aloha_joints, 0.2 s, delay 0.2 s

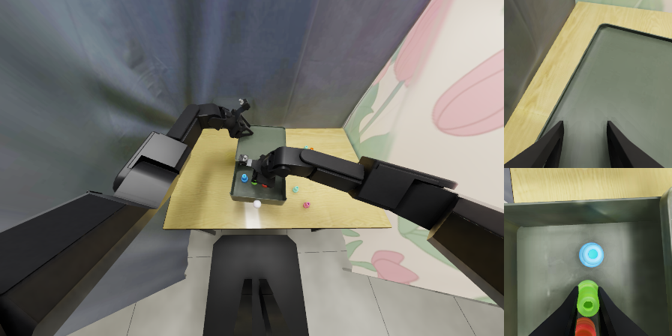R joints -39 26 73 -99 -44 13 60, 446 14 187, 9 47 -88, 98 -18 1, 18. L joints 43 -12 -27 52 23 -61 -35, 660 35 226, 23 -75 -62, -96 -28 -1, 40. Torso joints 0. Base. Camera 216 26 672, 49 -1 -87, 0 -100 0
[0.743, -0.209, -0.466, 0.915, 0.399, -1.061, -0.614, 0.40, -0.680, 0.458, 1.274, -1.730, -0.761, 0.230, 1.040, 0.18, 0.000, 0.000, 0.000, 0.000]

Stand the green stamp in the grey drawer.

[0.735, -0.206, -0.471, 0.907, 0.406, -1.061, -0.635, 0.40, -0.668, 0.458, 1.275, -1.730, -0.761, 0.230, 1.037, 0.03, 0.000, 0.000, 0.000, 0.000]
